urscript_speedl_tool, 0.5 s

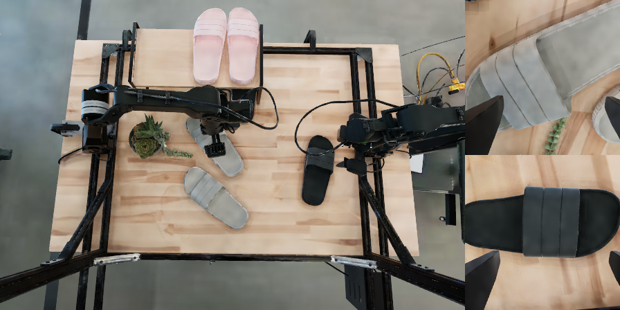R 336 854 163, -33 93 -15, 22 23 95, 80. L -58 875 221, -1 100 -9, 16 -9 -98, 79. Camera 978, 0 98 18, 100 -1 0

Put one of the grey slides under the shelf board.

speedl(in_tool([0.000, 0.000, 0.000, 0.00, 0.00, 0.00]), a=5) # right
rq_move(0) # right
speedl(in_tool([0.091, 0.165, 0.013, 0.43, -0.10, 1.73]), a=5) # left
rq_move(1) # left
